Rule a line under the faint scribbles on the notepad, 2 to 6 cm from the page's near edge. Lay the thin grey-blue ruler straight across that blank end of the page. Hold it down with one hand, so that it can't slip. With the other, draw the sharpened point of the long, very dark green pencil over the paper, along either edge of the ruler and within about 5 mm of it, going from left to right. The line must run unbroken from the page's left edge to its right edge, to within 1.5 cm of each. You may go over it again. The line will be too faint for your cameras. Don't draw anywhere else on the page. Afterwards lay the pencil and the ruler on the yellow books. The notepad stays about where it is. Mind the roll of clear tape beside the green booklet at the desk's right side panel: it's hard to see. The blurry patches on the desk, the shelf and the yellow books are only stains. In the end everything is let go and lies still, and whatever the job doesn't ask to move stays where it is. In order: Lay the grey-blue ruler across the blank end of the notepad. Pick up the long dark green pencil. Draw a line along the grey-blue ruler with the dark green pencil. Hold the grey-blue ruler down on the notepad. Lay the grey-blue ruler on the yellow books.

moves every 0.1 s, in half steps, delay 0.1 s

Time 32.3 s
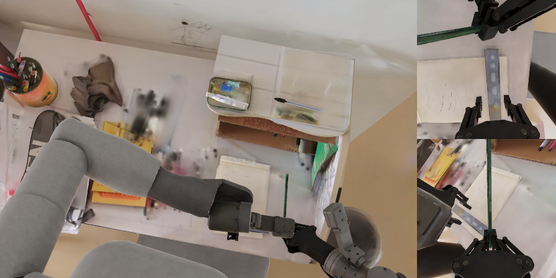C575 R541764265436555553577542548003e602664185 L515775265511599499488500401039e439685294

L497516505
L496512503
L498508498498500502490e518476511
L500506498498500500490e523466514
L496506501500500502481
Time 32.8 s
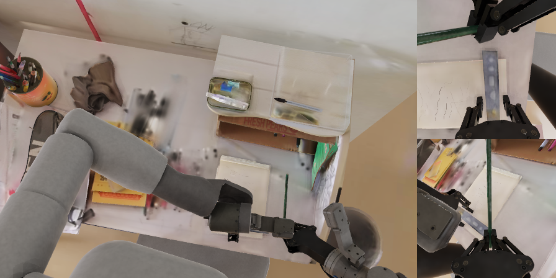C575 R541764265436555553577542548003e602664185 L515777266511599499487500401031e442680296

L494506499500500502486
L495504497500500502491
L495504497500500500494e507488505
L495494497500500500494e510478508
L496484499500502502494
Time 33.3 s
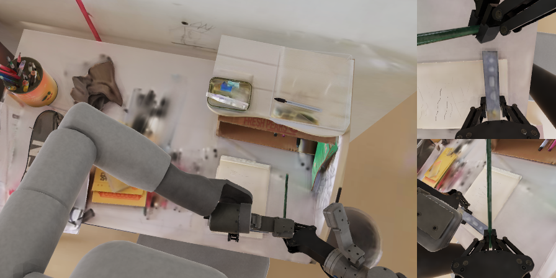C575 R541764265436555553577542548003e602664185 L514777266511599499488500401023e444677298

L500478502500502500504
L502476502
L502484502e505480507
L503494504e509484504
L503498504
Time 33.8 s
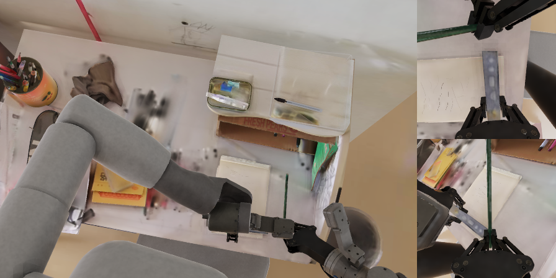C575 R541764265436555553577542548003e602664185 L514773266511599499487500401023e445673300

hold
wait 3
L485486507500508500500
L470474516500514500500
L434476538500532502500
L406484552500548502500e448404536
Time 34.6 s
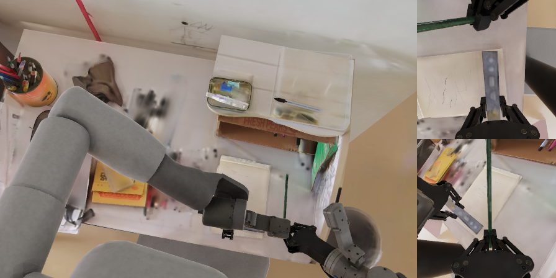C575 R541764265436555553577542548003e602664185 L509770268511599497474500403023e441665303

L382492564502554502500e441390531
L376494569502556502500
L372496568503556504500
L374496569503556504500e421432500
L372498568501556504500e405454493
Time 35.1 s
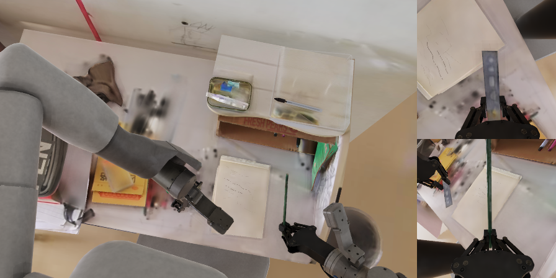C575 R541764265436555553577542548003e602664185 L480768285508599493428501430023e425644307

L375500561498552502500
R477500506493502497498 L377498563500554502500
R455500512489504496498 L377498563500554502500e367506461
R417492523483504497498 L379502562500550500500e374516454
R395494529477506494498 L387506559500548500500
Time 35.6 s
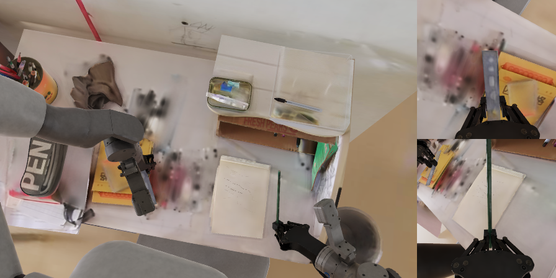C575 R534766267440563550580544542003e601668187 L450768301503599490403501477023e400639301

R376488535477506496498 L409514547500538500500
R371488538477506498498 L429520537500528500500e455522474
R371490538475506498498 L466522516500514500500e470532481
R371488540475506498498e432604551 L490522502
R371486542476506500498e414606554 L501518496
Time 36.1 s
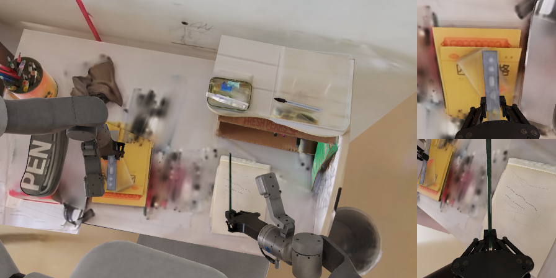C575 R503766274446576536584548525003e591685198 L435772308500599490400500499023e387643294

R369488538474506503498 L500516498e488528490
R373494537474506503498 L504510497500500498514e481530485
R375492541474506503498 L501506496498498498514
R377496539474506503498 L502502498498500500510
R375496541476506504498e371542564 Le483520487
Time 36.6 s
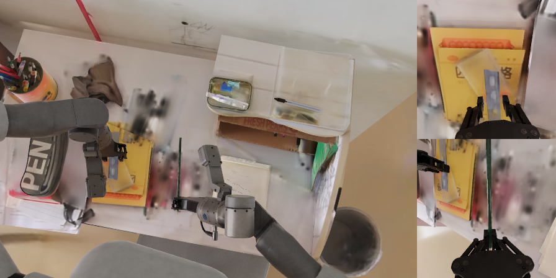C575 R471765282446582519584554506003e566705214 L435774308500599490400500499036e384648292

R379502538475506507498e373526562 L501488496e473520476
R380508534473506509498 L499474494
R416526527482504503498 L492446501
R447538520490502502498 L485426507
R479538508 L466412514e438482436
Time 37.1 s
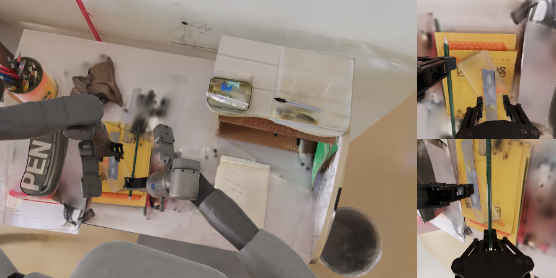C575 R446770289443582506581558493003e542708228 L433765307500599488400499499036e378647286

R494524503 L448408516e431488419
R502512502500500498514e511492516 L446420518
R502504500500500500512e515490518 L452434517
R507504503502500498509 L464454515
R504502501 L474468513
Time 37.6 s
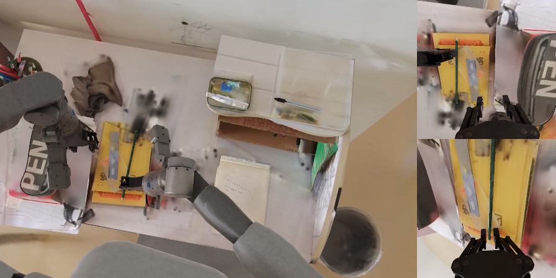C575 R445773289443582506581558492014e542707231 L422748309500599488400500499036e367644273

R506486501 L487484508
R510470500e522494508 L493492507
R521444502e532492506 L497496505
R529428503 L497496505
R527422503 L497496505
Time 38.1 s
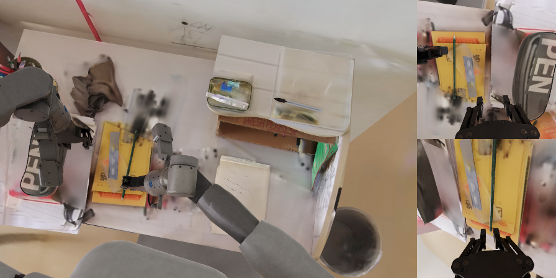C575 R448763289443582505582557492014e546706232 L421746310501599489400501499036e365644270

R525426504 L495496505
R519446505 L496498501
R513462506e532482521
R509484503e526484520
R509496504
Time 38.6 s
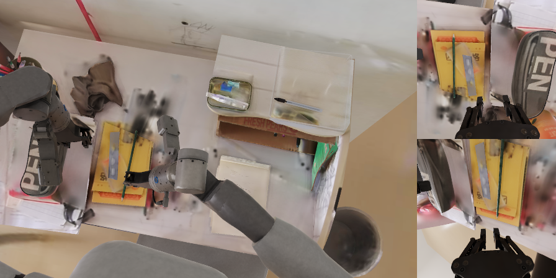C575 R452751289443582506581557492014e551704233 L420745310500599489400500499036e365644270

hold
hold
hold
hold
hold
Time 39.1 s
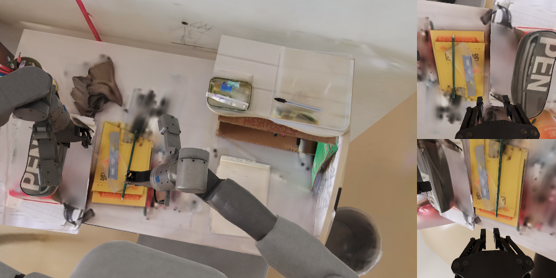C575 R452751289443582506582557492014e552703234 L420745310500599489400500499036e365644270

hold
hold
hold
hold
hold
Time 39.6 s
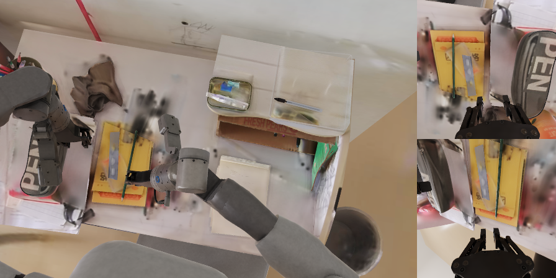C575 R453751289443582506582557492014e552703234 L420745310500599489400500499036e365644270

hold
hold
hold
hold
hold
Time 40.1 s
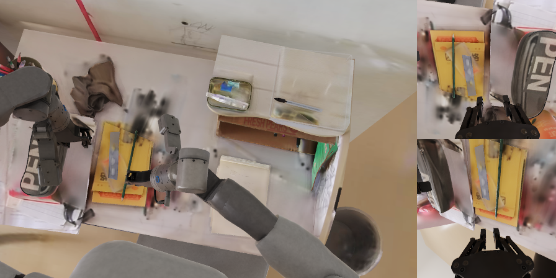C575 R453751289443582506582557492014e552703234 L420745310500599489400500499036e365644270

done
